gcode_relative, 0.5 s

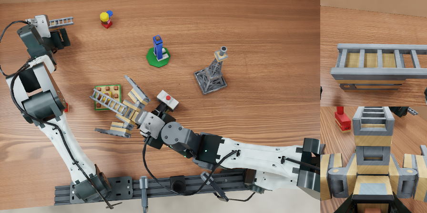R 194 100 145, 57 71 -42, 82 -54 20, 31. L 604 446 38, 87 7 -50, 9 -100 2, 91. Camera -4 50 883, 31 -1 -95, -7 -100 -1

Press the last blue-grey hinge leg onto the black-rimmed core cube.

T1 G91 G1 X0.0 Y0.0 Z0.0 A0.0 B0.0 C0.0 S15.3
T2 G91 G1 X10.6 Y1.2 Z-5.6 A0.2 B0.0 C-0.4 S91.7
